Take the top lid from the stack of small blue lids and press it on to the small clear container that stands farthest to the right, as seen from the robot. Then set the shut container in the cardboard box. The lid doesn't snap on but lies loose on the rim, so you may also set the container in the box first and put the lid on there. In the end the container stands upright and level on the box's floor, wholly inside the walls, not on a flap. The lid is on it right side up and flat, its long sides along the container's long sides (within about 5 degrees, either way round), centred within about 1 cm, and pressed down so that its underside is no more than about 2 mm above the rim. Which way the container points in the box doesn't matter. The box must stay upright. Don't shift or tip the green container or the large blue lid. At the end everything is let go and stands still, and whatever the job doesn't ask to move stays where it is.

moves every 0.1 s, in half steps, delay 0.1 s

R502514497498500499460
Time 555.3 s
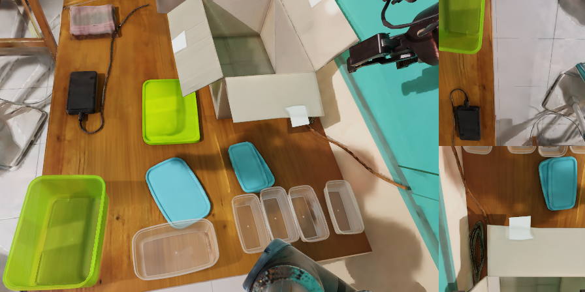C559 R572586347490588546402499479088 L392587306489587548402500478087

R507530493497502498460
R515574484492504495460
R522612473485506493490
R531652463477510488460
R535682456471512486460
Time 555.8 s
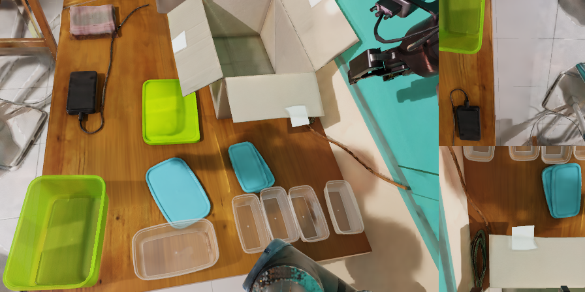C559 R574594345492590543402500481055 L392587306489587548402500478087

R539700449464514482474
R542712446461516480474
R543718444457516478481
R543720444455518478495
R543714444457516478500
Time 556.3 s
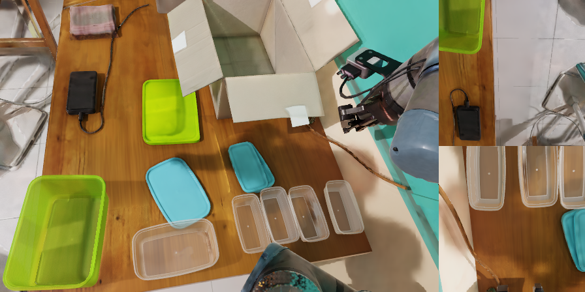C559 R579623338503596526401506487022 L392587306489587548402500478087

R542710446459516479500
R537688450466514483500
R533670455472512485500
R525634464479508489500
R520606472485506493500
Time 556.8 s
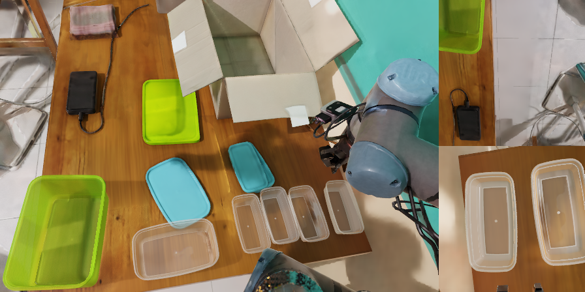C559 R586653331514599506401514493022 L392587306489587548402500478087

R513574480490504496500
R509550486495502497500
R505530492
R503518495
R502510497
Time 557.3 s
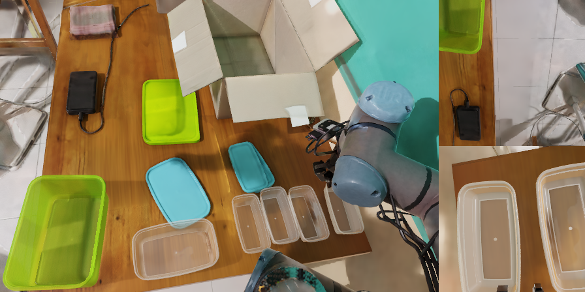C559 R587664328516599501401516494022 L392587306489587548402500478087

R501504498
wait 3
R503516499
R503530499
R507558500
R510582499
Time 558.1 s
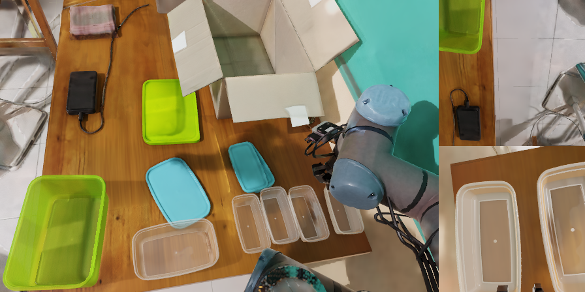C559 R588666327517599501402517494022 L392587306489587548402500478087

R512584500
R512578500
R510560499
R507544500
R503528499
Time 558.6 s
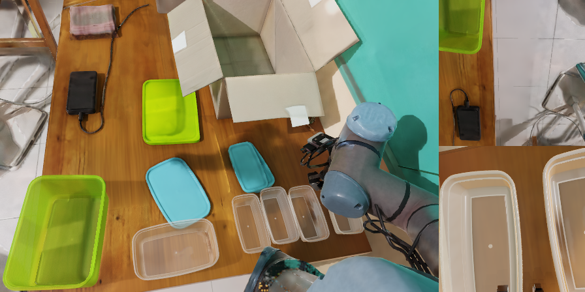C559 R589678327517599501402517494022 L392587306489587548402500478087

R503516499
R500508500
R500504500
hold
hold
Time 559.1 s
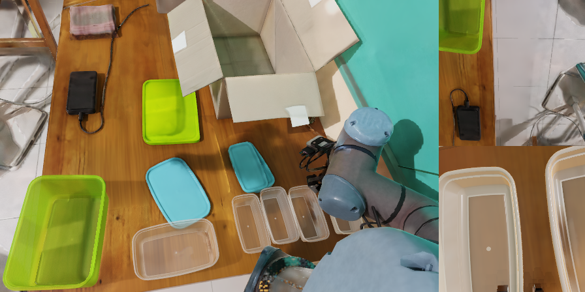C559 R590680327517599501402517494022 L392587306489587548402500478087

hold
R500500500499500502478
R500498500500500500478
R500500500500500500478
hold
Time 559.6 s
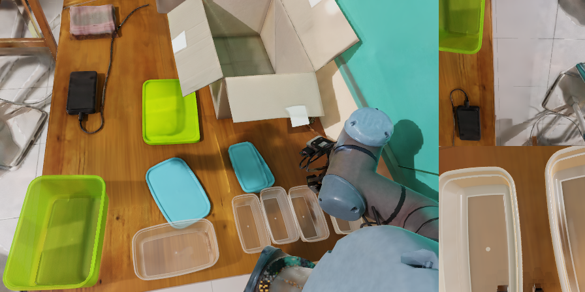C559 R590681327516599501402516494017 L392587306489587548402500478087

R502498501500500500488
hold
R502486501
R500472500
R494440510
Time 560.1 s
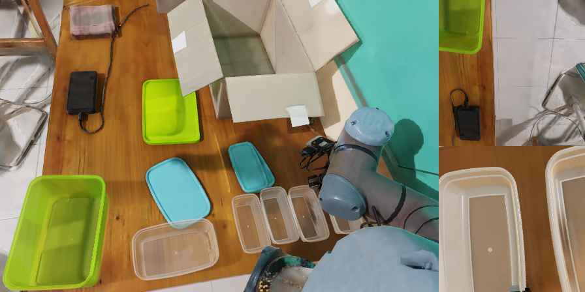C559 R590680327516599500402516494003 L392587306489587548402500478087

R488412519
R479398529
R475392536
R475408536
R478426531
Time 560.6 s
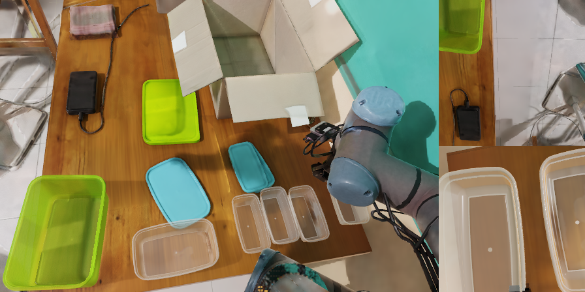C559 R588668330516599501402516494003 L392587306489587548402500478087

R482448524
R487464517
R491478511
R494488506
R498494503
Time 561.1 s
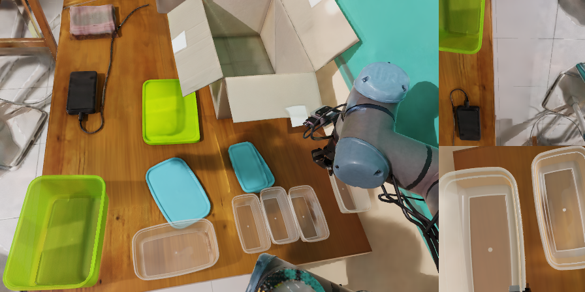C559 R585660334516599500402516494003 L392587306489587548402500478087

hold
hold
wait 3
R495486508
R488472519
R472432551
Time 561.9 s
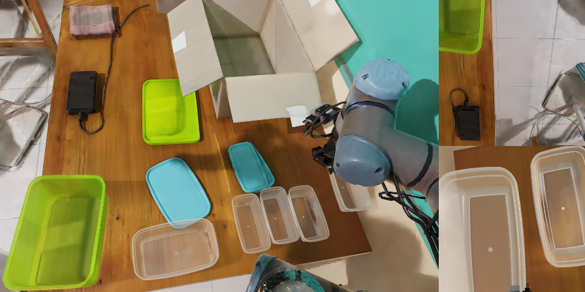C559 R585659335516599501402516494003 L392587306489587548402500478087

R460398579500502500497
R443374616
R431358641
R423364666500504500497
R416372684
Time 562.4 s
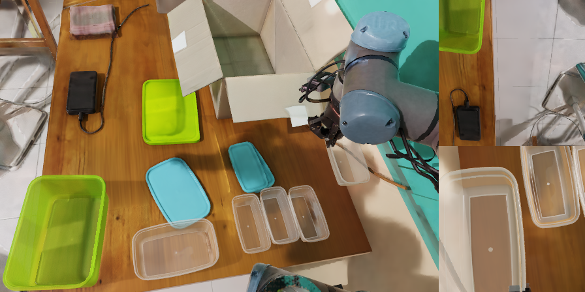C559 R579644348516599500401516495003 L392587306489587548402500478087

R411392699
R409408710500504500497
R406430718
R405446724500506500497
R403466727
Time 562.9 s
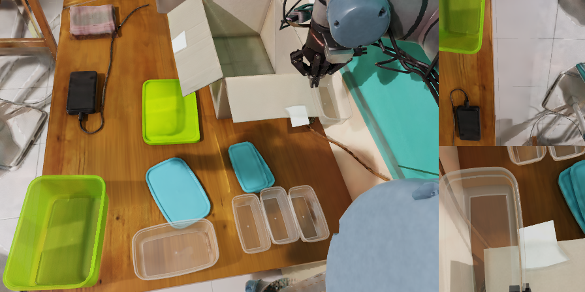C559 R566628378516599500401516497003 L392587306489587548402500478087

R402482729
R402506729500506500497
R403526727
R405562717
R408592707500504500497
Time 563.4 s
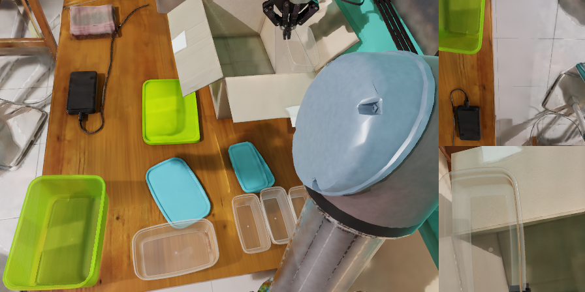C559 R553625409517599500401517499003 L392587306489587548402500478087

R417632682
R426664661500504500497
R439692629
R451710604
R465702570
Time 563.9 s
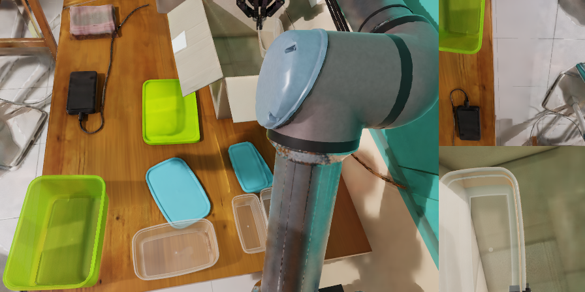C559 R540645439517599499401517501003 L392587306489587548402500478087

R477686544
R487652525
R492626512
R497594505
R499572502
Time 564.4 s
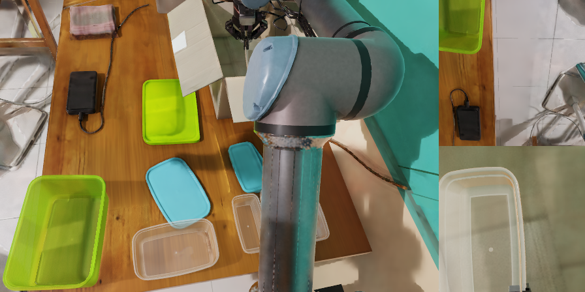C559 R537671446517599500401517502003 L392587306489587548402500478087

R498552499
R498538499
R498526499
R498516499
R498510499
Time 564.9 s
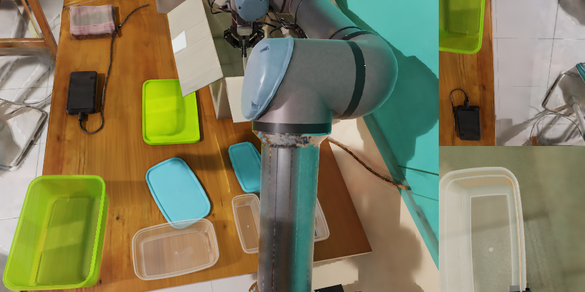C559 R537678446517599500401517502003 L392587306489587548402500478087

R498506499
R501504498
R501502498
hold
hold
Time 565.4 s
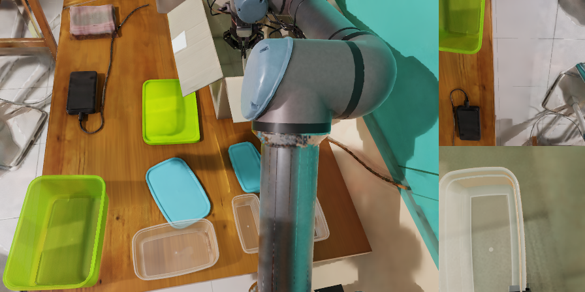C559 R536679446517599499401517502003 L392587306489587548402500478087

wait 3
R500498500500502500540
R500498500500502500540
R500480500500502500540
R497462501500502500540
R498418492500500500540
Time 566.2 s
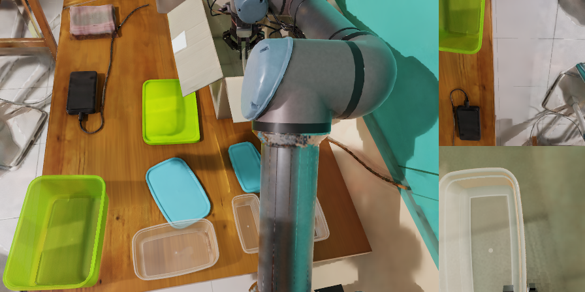C559 R537679446517599499401517502020 L392587306489587548402500478087

R498380480502498501540
R510352443502494504540
R520334409504490505540
R529334369503486507538
R534340339505484508525
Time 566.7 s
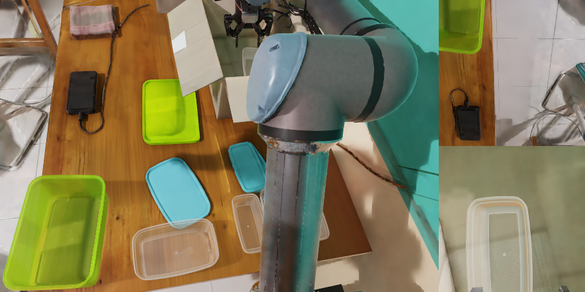C559 R537662440515599500401515501069 L392587306489587548402500478087

R528356314505482508511
R523370299506480509505
R514396284505480510500
R509416273505478510500
R505444264507478512500
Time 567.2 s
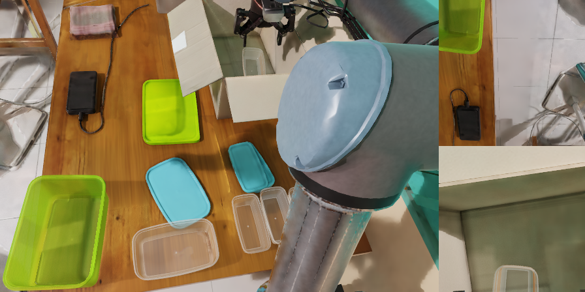C559 R542640413511599503401511492087 L392587306489587548402500478087

R504466259507476512500
R505496257507476512500
R505520257507476512500
R504556266507478512500
R505584273505478510500
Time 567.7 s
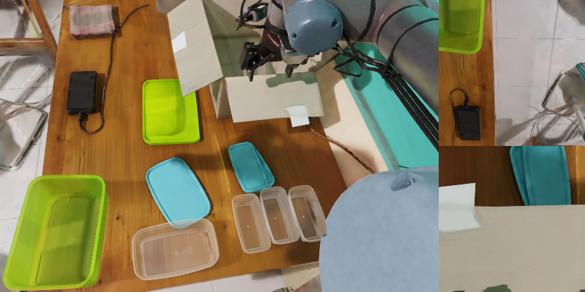C559 R543636377504600507402506481087 L392587306489587548402500478087

R502616292506480509500
R501638309506480509500
R499646338505484508500
R497646363505486508500
R497626396504490505500
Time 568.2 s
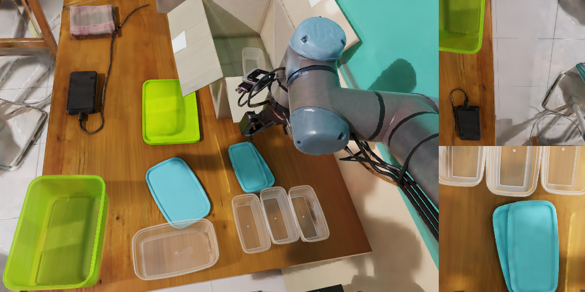C559 R543652347499600510404502471087 L392587306489587548402500478087

R497604422502492504500
R497576448
R498552466
R498532480
R499518490
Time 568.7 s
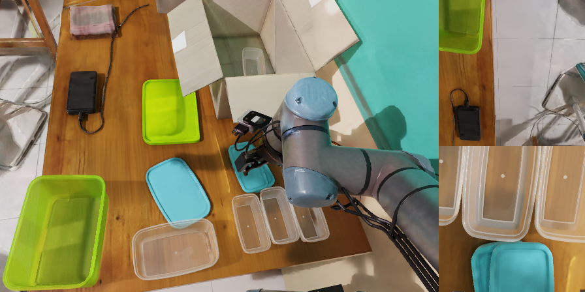C559 R543667335496599511405500467087 L392587306489587548402500478087

R499510494
R499504497
hold
hold
hold
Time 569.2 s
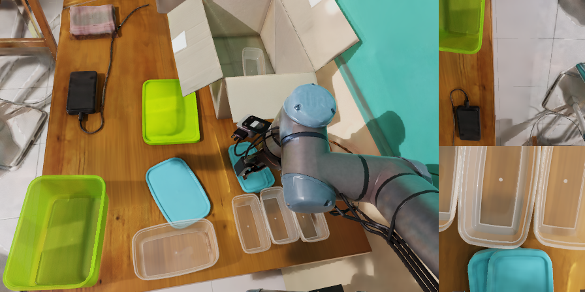C559 R543669334496599511406500467087 L392587306489587548402500478087

hold
R499512502
R497524501
R496550502
R493572503
R494578506
R494576506
R497564505
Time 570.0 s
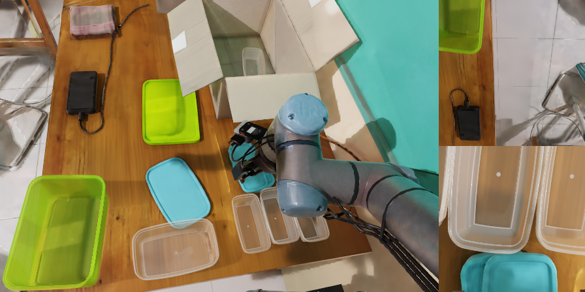C559 R542676335496599511406500467087 L392587306489587548402500478087

R498552503
R498538503
R499528502
R499518502
R500512500
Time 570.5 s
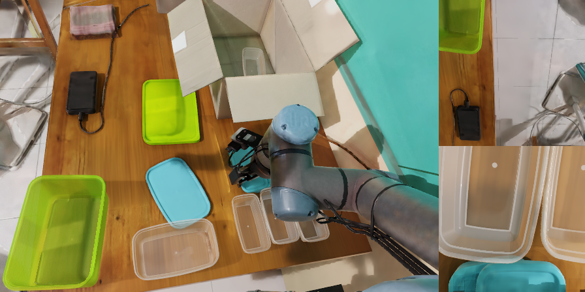C559 R541684335496599511406500467087 L392587306489587548402500478087

R500506500
hold
hold
hold
hold
R500500500500500500460
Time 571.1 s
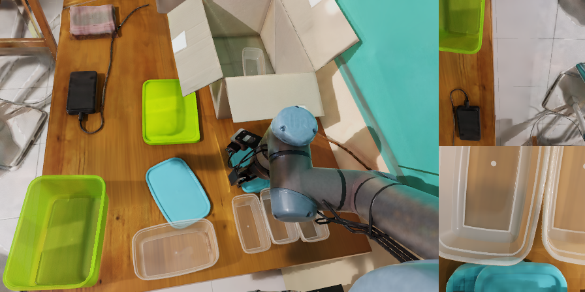C559 R541685335496599511406500467087 L392587306489587548402500478087

R500500500500500500460
R500500500500500500460
hold
R502480497500500500460
R504460493500500500460
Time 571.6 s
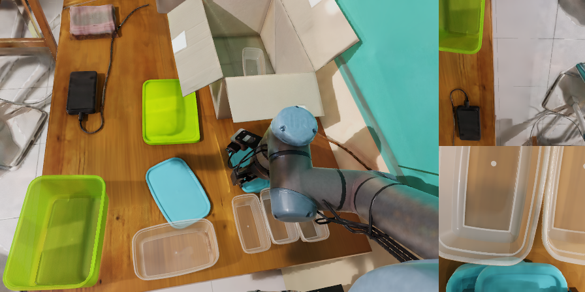C559 R541685335496599511406500467074 L392587306489587548402500478087

R513422475500502500460
R523390460500502500460
R526386455500504500490
R526392455
R521416463
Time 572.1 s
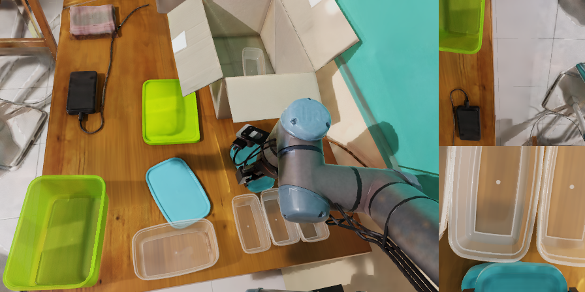C559 R543675332496599511405500468074 L392587306489587548402500478087

R514438474
R508462484
R505476492
R502488497
R501492498
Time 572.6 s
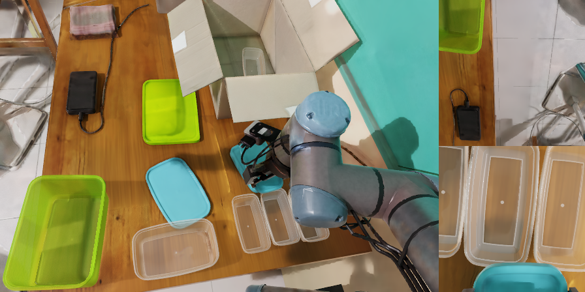C559 R546665327496599510405500469074 L392587306489587548402500478087

R502496501
hold
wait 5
R503484495
R508468488
R521426482500504500490
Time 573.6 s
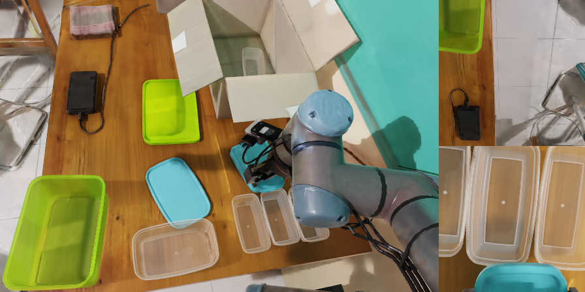C559 R546664327496599511405500469074 L392587306489587548402500478087

R532392480
R537374505500508500490
R538368529500508500490
R532378584500510500490
R527392633500512500490
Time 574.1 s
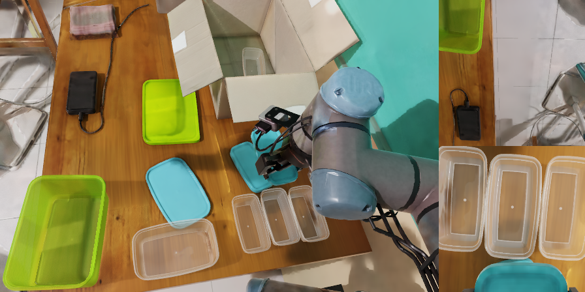C559 R550649327497599511404500471074 L392587306489587548402500478087

R518412677500514500490
R510430708500516500490
R501448726500516500490
R493462738500518500490
R486474742500518500490
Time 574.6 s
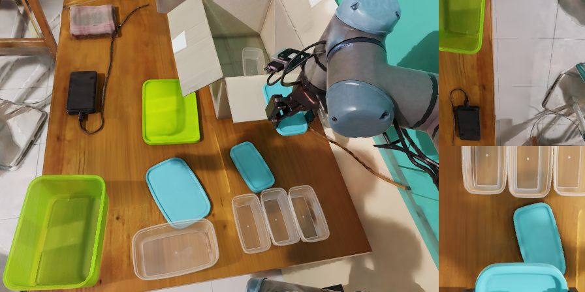C559 R553635353497599511402500478074 L392587306489587548402500478087

R479484745500520500490
R473500744501518498490
R466514744501518498490
R465542738501518498490
R463564733500518500490
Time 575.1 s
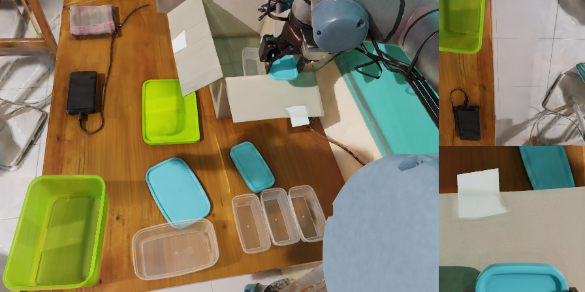C559 R550633389498599512401500488074 L392587306489587548402500478087

R465598715500516500490
R469624698500514500490
R476642653500510500490
R482652614500508500490
R488636571
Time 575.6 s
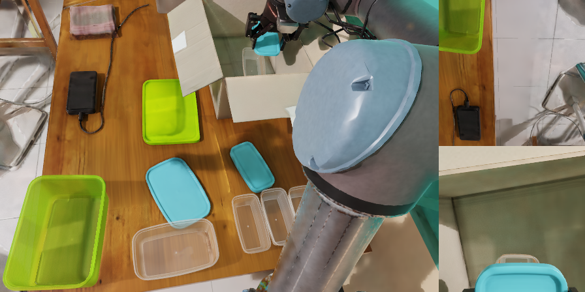C559 R546647420499599512400500495074 L392587306489587548402500478087

R493618541
R496586521
R497564508
R497542501
R498526499
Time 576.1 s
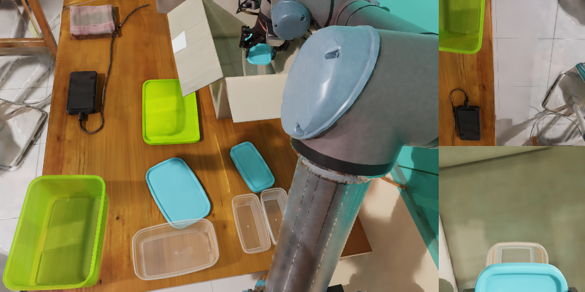C559 R545663427499599512400500497074 L392587306489587548402500478087

R498516499
R498510499
R498506499
R498504499
hold
